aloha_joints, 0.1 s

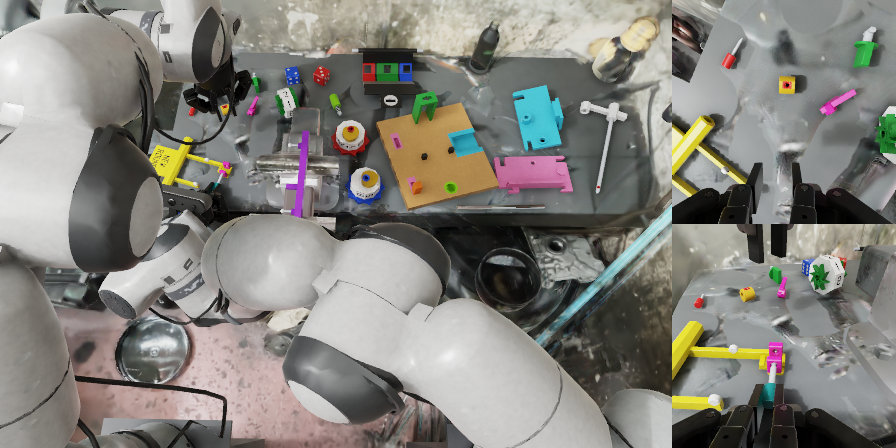R joints 54 62 10 -77 -86 116 130, 531 259 20, 84 -22 -50, -25 -97 2, 13. L joints -14 35 9 -98 -6 132 -30, 673 233 102, 1 2 -100, 43 -90 -1, 27. Camera 72 -2 922, 39 0 -92, 2 -100 1
[-0.245, 0.604, 0.154, -1.702, -0.097, 2.300, -0.517, 0.31, 0.940, 1.075, 0.175, -1.343, -1.503, 2.025, 2.263, 0.14]

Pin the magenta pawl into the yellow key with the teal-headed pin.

[-0.198, 0.709, 0.095, -1.552, -0.073, 2.256, -0.290, 0.30, 0.940, 1.075, 0.175, -1.343, -1.503, 2.025, 2.263, 0.00]
